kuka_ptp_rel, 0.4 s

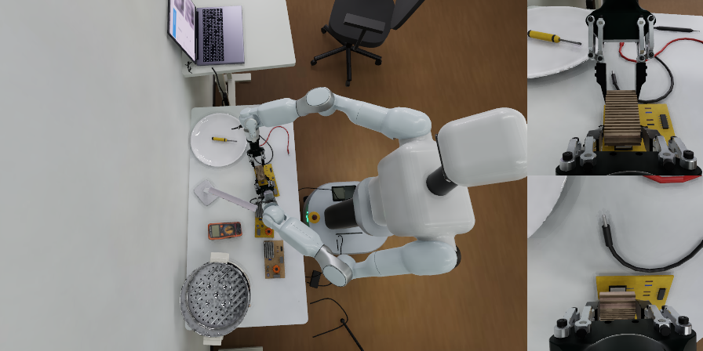R joints 3 57 -60 30 -148 -27 76, 547 -249 38, -11 62 -77, -98 -18 0, 43. L joints 18 -82 35 -55 -20 16 37, 537 -191 38, 14 -76 -63, -98 -18 0, 43. Camera 544 132 1452, -1 -23 -97, -100 6 0

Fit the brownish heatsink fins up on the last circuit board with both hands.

R: PTP_REL {A1 0.44, A2 1.40, A3 -4.42, A4 -2.46, A5 3.54, A6 -1.75, A7 -0.81}
R: GRIP(31.5)
L: PTP_REL {A1 0.21, A2 -0.51, A3 0.22, A4 1.45, A5 0.19, A6 -1.11, A7 -0.10}
L: GRIP(31.2)
